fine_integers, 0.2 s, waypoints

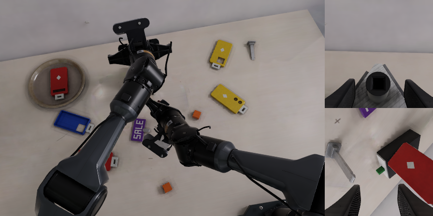R 369 -45 123, 69 8 -71, 54 60 59, 40. L 540 -9 213, 80 0 -59, 0 -100 0, 55. Camera 116 11 764, 37 -8 -92, -21 -98 0
36879,-4470,12253,10434,21995,5300,4021,53991,-937,21282,28050,-52,14135,5507

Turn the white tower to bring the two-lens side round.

36562,-5115,11464,7808,22979,4487,4114,54379,-837,21176,28007,61,14178,5539
